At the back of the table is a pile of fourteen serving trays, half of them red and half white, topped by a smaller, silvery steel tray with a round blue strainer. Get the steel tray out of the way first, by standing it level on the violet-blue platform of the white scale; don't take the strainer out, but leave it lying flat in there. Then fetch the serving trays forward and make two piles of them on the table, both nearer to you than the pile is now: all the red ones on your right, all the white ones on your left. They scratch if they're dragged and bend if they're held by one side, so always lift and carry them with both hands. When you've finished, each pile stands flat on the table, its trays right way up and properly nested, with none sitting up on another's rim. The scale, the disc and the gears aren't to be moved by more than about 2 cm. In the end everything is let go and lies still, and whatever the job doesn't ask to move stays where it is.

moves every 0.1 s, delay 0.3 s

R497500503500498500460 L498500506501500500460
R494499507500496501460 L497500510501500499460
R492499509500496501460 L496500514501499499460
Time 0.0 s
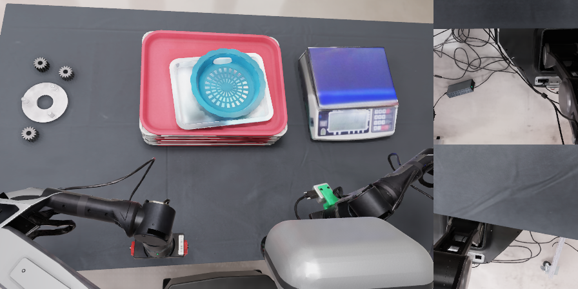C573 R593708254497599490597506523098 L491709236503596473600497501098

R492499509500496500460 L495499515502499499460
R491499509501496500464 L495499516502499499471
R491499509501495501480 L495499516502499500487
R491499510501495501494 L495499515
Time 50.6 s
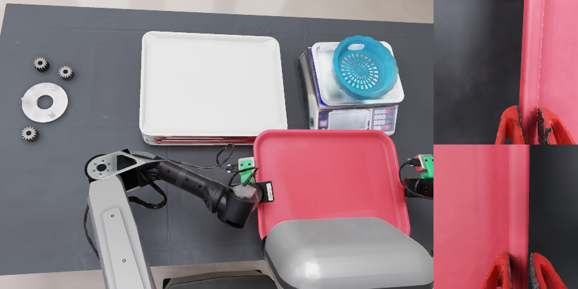C573 R664714283499596529600500503009 L556715279543585531589454503009

R506516493 L507514493
R505518494 L506516493
R503514494 L505511493
R503514495 L503511495
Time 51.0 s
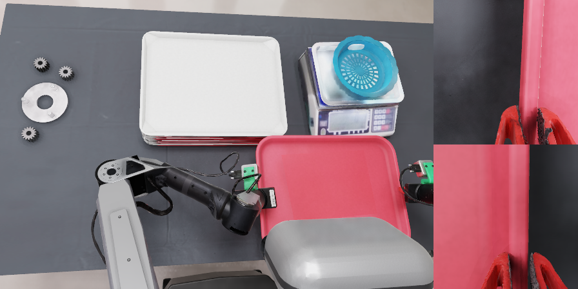C573 R667719280499596529600500503009 L558720276543585531589454504009

R503516497 L503513497
R504519496 L504516495
R503520495 L503517494
R503520495 L503518494
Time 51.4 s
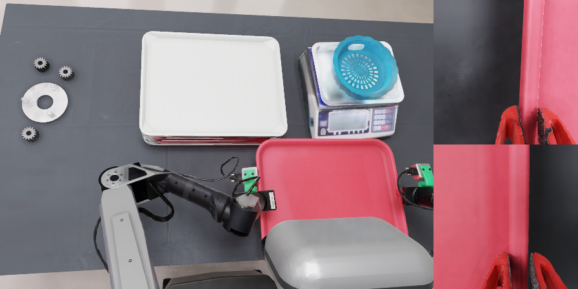C573 R667723279499596529600500503009 L559724275543585531589454503009

R503520495 L503517495
R503520495 L503517495
R503519495 L503517495
R502514496 L502512495
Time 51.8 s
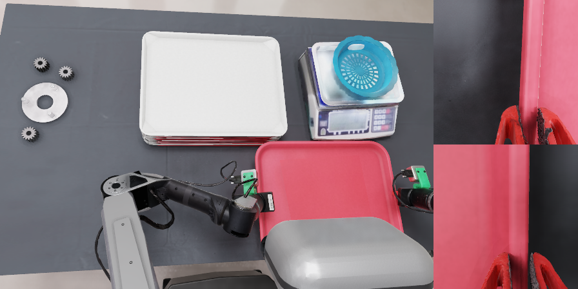C573 R668728278499596529600500503009 L560729275543585531589454503009

R502513496 L501511495
R502514497 L501512497
R503516497 L502513496
R502515496 L502513496
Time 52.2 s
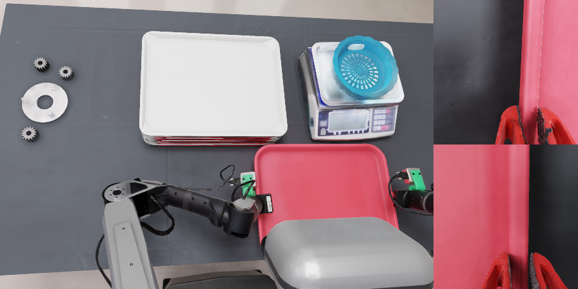C573 R669734278499596528600500503009 L560734274543585530589454504009

R501514496 L502512496
R502513496 L502511496
R502512497 L501510496
R502511497 L501508496
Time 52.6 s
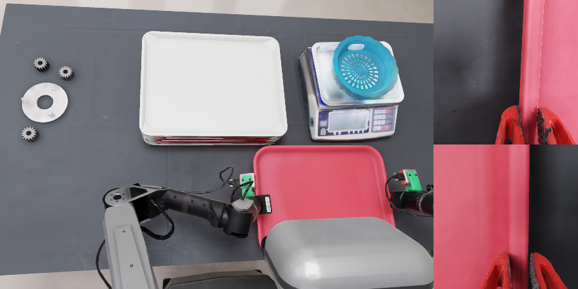C573 R669738278499596528600500503009 L561739274543585530589454504009

R502510497 L501508496
R502509497 L502508497
R502509497 L502507496
R502508497 L501506497
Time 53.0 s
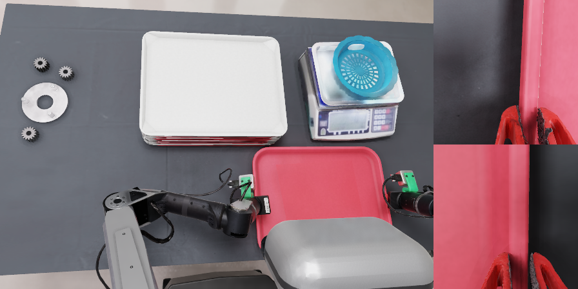C573 R669741277499596528600500503009 L561742274543585530589454504009

R502507497 L501506497
R502507497 L502505497
R502507497 L502504496
R502506497 L502504497
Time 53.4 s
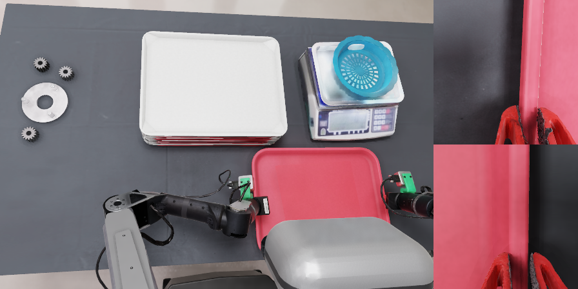C573 R669743277499596528600500503009 L561744273543585530589454504009

R503506498 L502504497
R503506498 L502504497
R502505498 L502504497
R502505497 L501504497
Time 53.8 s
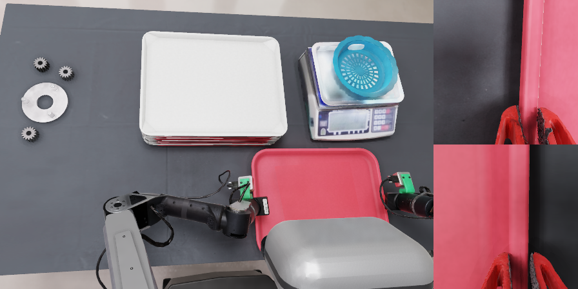C573 R669744277499596528600500503009 L561745273543585530589454504009

R502505497 L501503497
R502506497 L501504497
R502506498 L501504497
R502506498 L502504497
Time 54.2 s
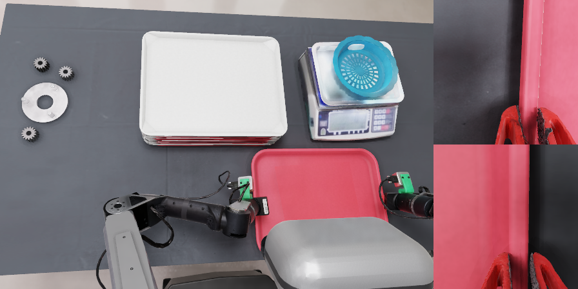C573 R669745277499596528600500503009 L561746273543585530589454504009

R502505498 L501504497
R502505497 L501504497
R502505497 L502503497
R502504498499499500517 L502502497500500499517
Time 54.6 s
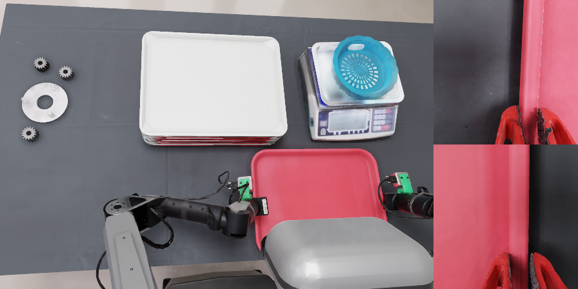C573 R669746277499596528600500503009 L561747273543585530589454504009

R502504498499499500517 L502502497499500499517
R502504497499500500513 L501502496499500499513
R502503497 L500503496
R501502497 L500502496
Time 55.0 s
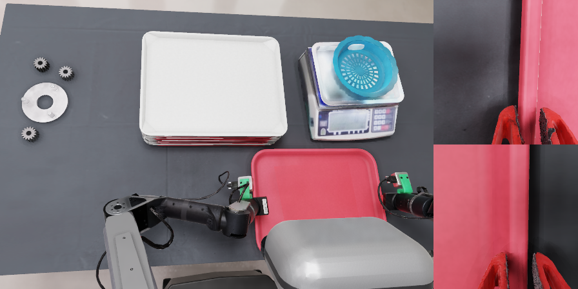C573 R669747277499596528600500504023 L561747274543585531588453503023

R501502498 L500501498
R501501499
hold
hold
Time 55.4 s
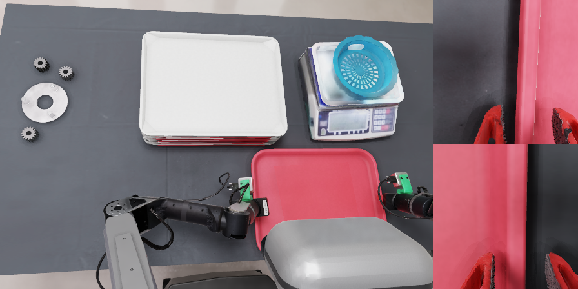C573 R670747277499596528600500503024 L562747273544585530588453503024

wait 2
R499494500 L500494501
R499489501 L499488501
R499484502 L499485502
R498485506 L496486506
R495487509 L493489508500500502500
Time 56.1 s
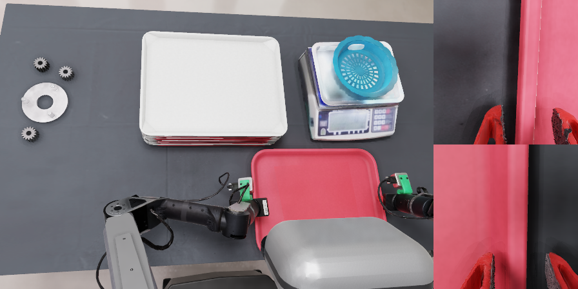C573 R668746277498596527600501504024 L562746273544585530588453504024

R494490509 L492491509
R492492510 L491492510
R490493511500500501500 L490493510
R487493513 L488493512500500502500
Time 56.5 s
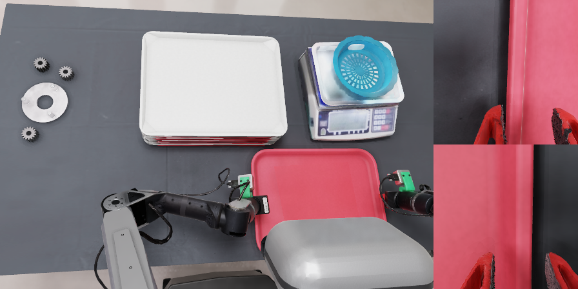C573 R668742278499596527600501503024 L560742274544585530588453504024

R488493513 L489492512
R488493513 L490491512
R487493513500499501500 L489492511501500501500
R487493513 L489493512
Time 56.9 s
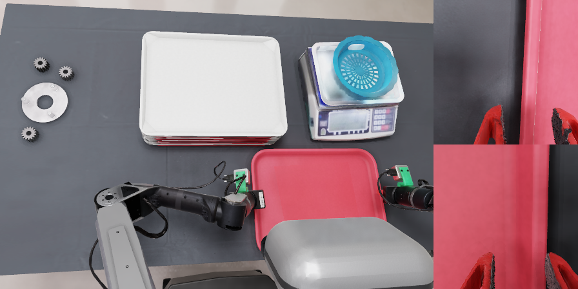C573 R665740282498596527600501503024 L556740278542586529589455504024

R488493513 L490493512
R492495510 L492495508500500501500
R491494509500500501500 L491495509500500502500
R490494510 L491494509
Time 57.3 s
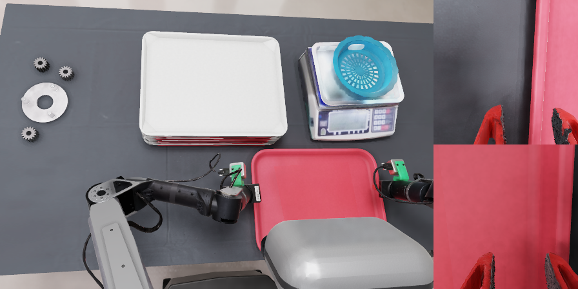C573 R661738285497596526600502503024 L553738282541586530590456504024

R489493513 L490492512501500502500
R488493513500500501500 L489492512
R488493513 L489492512501500502500
R490493513500500501500 L489493512
